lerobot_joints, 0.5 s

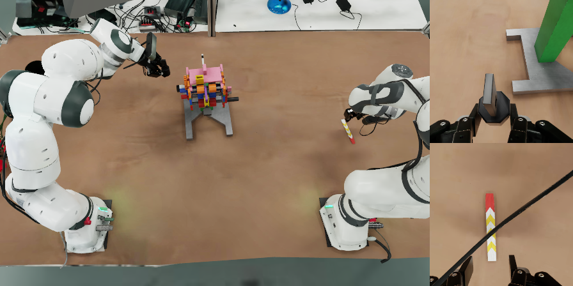R joints -17 -1 3 -155 1 155 153, 400 -621 84, 0 0 -100, -22 98 0, 50. L joints -36 30 21 -104 -62 127 113, 626 229 144, 2 -62 -78, -100 -3 0, 36. Camera -177 3 1172, 39 0 -92, -1 -100 0
{"right_j1.pos": -16.5, "right_j2.pos": -1.2, "right_j3.pos": 2.6, "right_j4.pos": -154.9, "right_j5.pos": 0.9, "right_j6.pos": 154.8, "right_j7.pos": 153.4, "right_grip.pos": 59, "left_j1.pos": -35.8, "left_j2.pos": 29.9, "left_j3.pos": 20.7, "left_j4.pos": -104.4, "left_j5.pos": -61.8, "left_j6.pos": 127.1, "left_j7.pos": 113.1, "left_grip.pos": 43}

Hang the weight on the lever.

{"right_j1.pos": -16.5, "right_j2.pos": -1.2, "right_j3.pos": 2.6, "right_j4.pos": -154.9, "right_j5.pos": 0.9, "right_j6.pos": 154.8, "right_j7.pos": 153.4, "right_grip.pos": 59, "left_j1.pos": -39.6, "left_j2.pos": 37.2, "left_j3.pos": 20.2, "left_j4.pos": -89.3, "left_j5.pos": -59.1, "left_j6.pos": 126.7, "left_j7.pos": 98.9, "left_grip.pos": 0}
